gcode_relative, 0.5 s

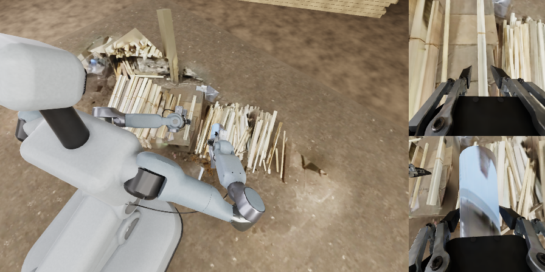R 480 -252 175, 51 29 -81, 31 -94 -14, 81. L 562 -1 146, 57 10 -82, 25 -97 5, 43. Camera -112 -439 1290, 46 21 -86, 41 -91 0

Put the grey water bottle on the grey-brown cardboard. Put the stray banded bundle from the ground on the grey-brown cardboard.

T1 G91 G1 X20.0 Y49.4 Z-0.2 A0.7 B0.4 C-1.1 S41.3
T2 G91 G1 X-22.3 Y29.9 Z47.4 A0.4 B-1.9 C-3.3 S43.1
